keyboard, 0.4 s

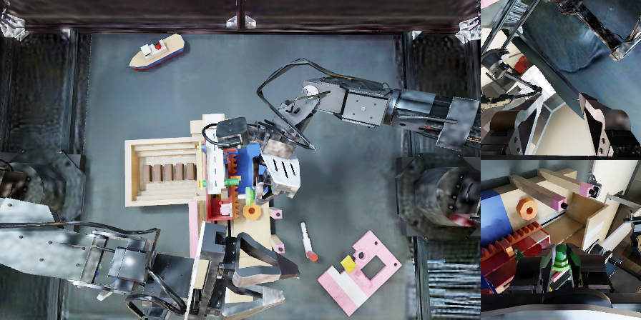R 36 522 1, -36 65 -67, 5 -71 -71, 13. L 49 345 -106, 98 11 -19, 22 -69 69, 47. Camera 699, 0 99 12, 100 0 0

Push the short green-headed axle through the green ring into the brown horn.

R> a1 f9 x13 L> f39 s4 i1 e1 j6
